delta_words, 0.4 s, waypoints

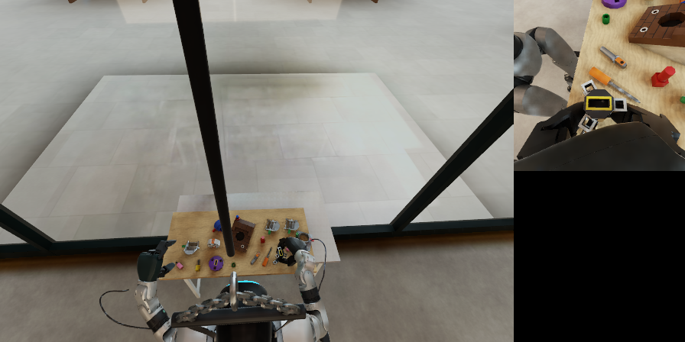R 107 935 358, -68 72 -15, -19 3 98, 22, tips -26 64 124, -26 94 122, -58 39 53. L -290 830 328, 52 53 67, 12 -82 56, 82, tips 19 28 126, 21 122 127, 46 35 50. Camera 1056, 1 75 66, 100 -1 0

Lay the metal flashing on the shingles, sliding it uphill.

R right 26 up 12 near 7 cw 27 tipright 1 close 22 L right 0 tipaway 0 open 5i500500500
